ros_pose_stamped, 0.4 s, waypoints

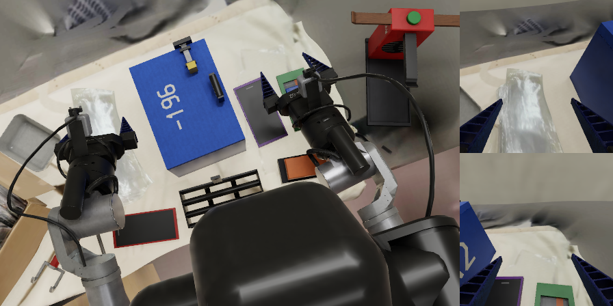R 439 -215 105, 96 15 -25, 15 -99 -2, 103. L 438 213 87, 79 -12 -60, -14 -99 2, 103. Camera 125 9 1110, 16 -5 -99, -30 -95 0
right_pose: {position: {x: 0.4388, y: -0.2149, z: 0.1048}, orientation: {x: -0.789, y: -0.055, z: -0.609, w: 0.054}}
right_gripper: {position: 0.1034}
left_pose: {position: {x: 0.4378, y: 0.2129, z: 0.0874}, orientation: {x: 0.892, y: -0.061, z: 0.446, w: 0.039}}
left_gripper: {position: 0.1034}

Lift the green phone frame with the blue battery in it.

right_pose: {position: {x: 0.4004, y: -0.2227, z: 0.1072}, orientation: {x: -0.824, y: -0.043, z: -0.564, w: 0.031}}
